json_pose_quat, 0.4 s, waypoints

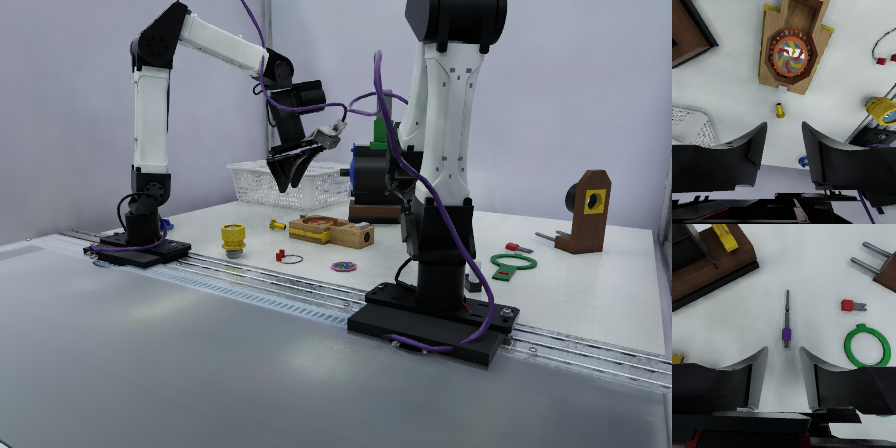R 319 -183 53, 89 -7 -44, -7 -100 0, 50. L 281 147 116, 8 -26 -96, -99 -16 -4, 55. Camera -598 -497 284, 83 50 -23, 51 -86 0
{"right": {"position": [0.319, -0.183, 0.053], "rotation": [0.020, 0.849, -0.031, 0.527], "gripper": 0.050}, "left": {"position": [0.281, 0.147, 0.116], "rotation": [0.074, 0.751, -0.646, 0.118], "gripper": 0.055}}

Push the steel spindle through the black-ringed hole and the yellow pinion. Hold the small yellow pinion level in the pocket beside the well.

{"right": {"position": [0.319, -0.188, 0.055], "rotation": [0.028, 0.847, -0.043, 0.529], "gripper": 0.051}, "left": {"position": [0.284, 0.196, 0.099], "rotation": [0.160, 0.773, -0.565, 0.241], "gripper": 0.054}}
